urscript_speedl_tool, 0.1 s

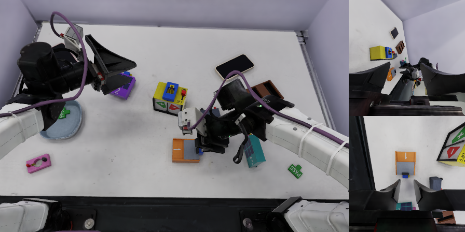R 105 618 219, -57 82 0, -1 -1 100, 42. L -109 471 358, 80 16 58, 31 -93 -17, 95. Camera 698, 3 90 44, 100 -3 0

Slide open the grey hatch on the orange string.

speedl(in_tool([0.001, 0.003, 0.014, -0.02, 0.03, 0.03]), a=5) # right
rq_move(143) # right
speedl(in_tool([0.000, 0.000, 0.000, 0.00, 0.00, 0.00]), a=5) # left
rq_move(1) # left
